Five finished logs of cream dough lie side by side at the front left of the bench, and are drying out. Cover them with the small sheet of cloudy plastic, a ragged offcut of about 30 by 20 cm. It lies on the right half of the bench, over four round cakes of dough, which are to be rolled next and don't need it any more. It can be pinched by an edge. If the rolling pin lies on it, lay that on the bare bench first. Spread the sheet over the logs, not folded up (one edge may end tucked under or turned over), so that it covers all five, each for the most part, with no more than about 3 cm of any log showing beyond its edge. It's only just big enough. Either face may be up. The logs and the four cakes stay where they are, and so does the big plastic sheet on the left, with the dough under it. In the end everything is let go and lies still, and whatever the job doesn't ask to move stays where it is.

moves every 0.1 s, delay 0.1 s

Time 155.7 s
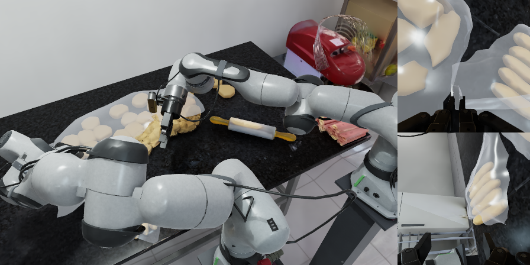C546 R465721451479538410495592540071e593691475 L401748422544589514580468449009e458636346

L505503498496501497491
L505503499495501497491
L506504498494500497491
L505504498495500497491
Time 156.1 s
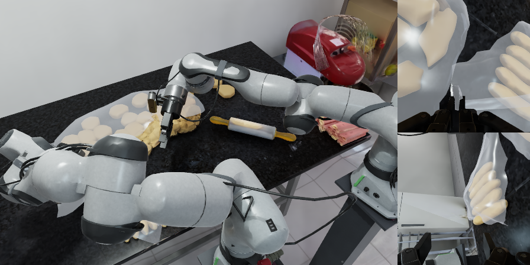C546 R465721451479538410495592540071e593691475 L403749422546588510579465450009e458636348

L505505497494500496491
L505505497493501496491
L504504497495500497491
L502503499496500498491
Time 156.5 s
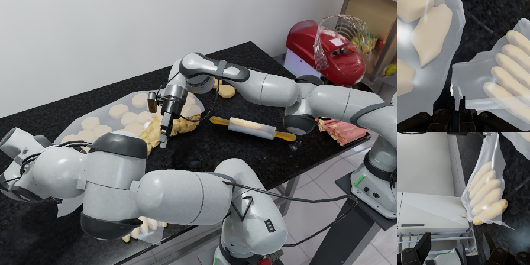C546 R465721451479538410495592540071e593691475 L405750421549587505577459451009e457637351

L501502499
L500501498
L499501498
hold
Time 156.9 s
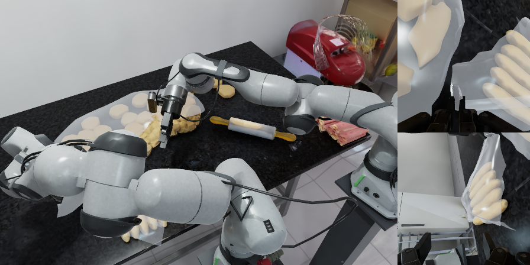C546 R465721451479538410495592540071e593691475 L405751421550587503577458452009e456638352

hold
hold
hold
hold
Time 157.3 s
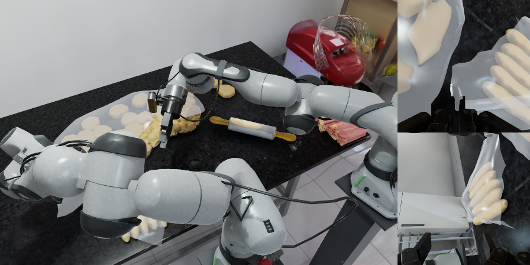C546 R465721451479538410495592540071e593691475 L405751420550586502577457452009e456638352

hold
hold
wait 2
L499498500501500500514
L498498501501500500510
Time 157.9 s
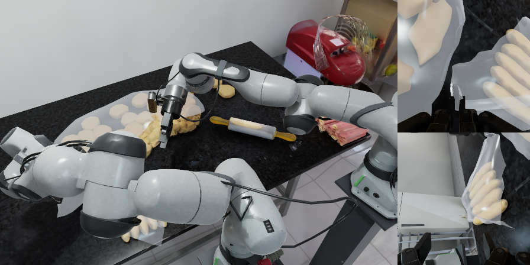C546 R465721451479538410495592540071e593691475 L405751421550586502577457452009e456639352

L496497501501500500529
L496497502501500500520
L487491504501500500523
L478485507501500500513
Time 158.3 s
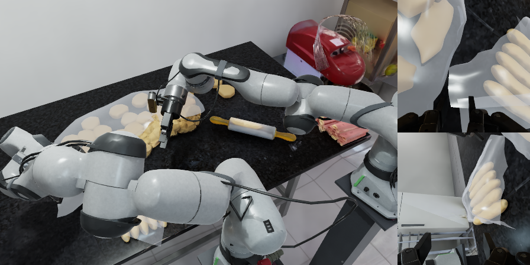C546 R465721451479538410495592540071e593691475 L404750420550587503577457453035e456639353

L472475507500500500513
L470468506500501501508
L474453500499500504518
L478441494499500506512
